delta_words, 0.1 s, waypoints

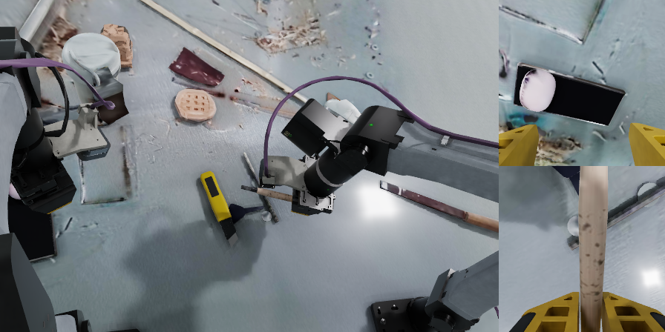R 235 618 279, -9 100 1, 13 0 99, 11. L -182 564 247, 1 100 -1, 61 -1 -79, 60. Camera 697, 20 86 47, 97 -23 0

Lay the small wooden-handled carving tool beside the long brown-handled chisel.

R right 79 up 3 away 20 tipaway 0 close 11 L right 0 tipaway 0 open 1
